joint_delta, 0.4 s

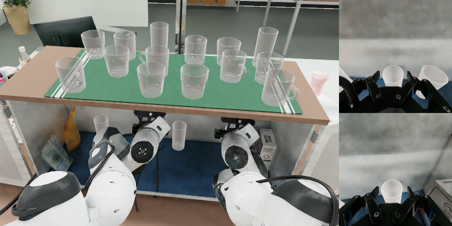R joints -96 -70 121 -112 37 190 40, 705 -231 142, 88 -15 -45, -16 -99 1, 88. L joints 94 -78 -120 -97 -29 185 -48, 719 109 144, 89 0 -45, -1 -100 0, 87. Camera -177 1 903, 79 3 -61, 6 -100 2

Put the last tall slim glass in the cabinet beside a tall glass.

R581543463424510489489500 L429547520413496507513501
